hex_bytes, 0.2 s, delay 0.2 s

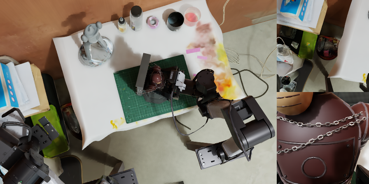R 80 1056 199, -96 18 23, 24 0 97, 80. L -304 836 7, -26 88 39, 83 -1 56, 98. Camera 1157, 1 99 15, 100 -1 0

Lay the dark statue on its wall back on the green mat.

8017EE8088178037FFD7F800800800800800800000
